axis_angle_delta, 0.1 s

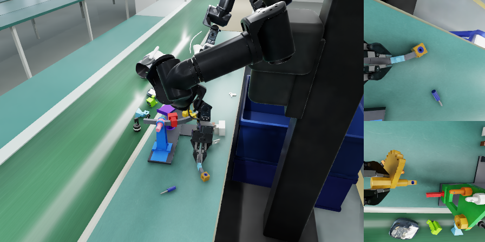R 320 -394 149, 24 26 -93, 96 9 28, 20. L 196 190 34, -3 47 -88, 96 25 10, 12. Camera 52 989 788, 21 -79 -57, -97 -26 0

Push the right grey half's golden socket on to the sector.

right position: 2.5 1.8 0.3; rotation: 0.72 0.70 0.01 8.7; gripper: 0.8
left position: 0.0 0.0 0.0; gripper: 0.0
